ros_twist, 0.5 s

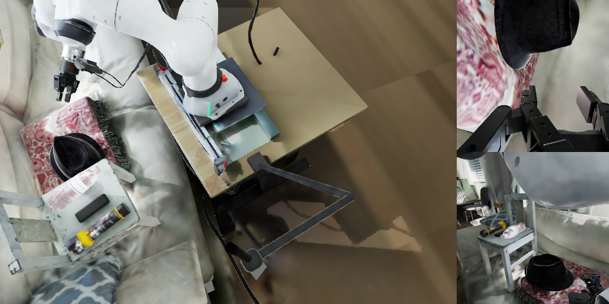R 471 -387 225, 65 58 -49, 37 32 87, 46. Camera 243 591 1358, -20 -34 -92, -86 51 0

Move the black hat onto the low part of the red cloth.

twist: {linear: {x: -0.002, y: 0.000, z: 0.000}, angular: {x: 0.01, y: 0.00, z: 0.01}}
gripper: {position: 0.046}
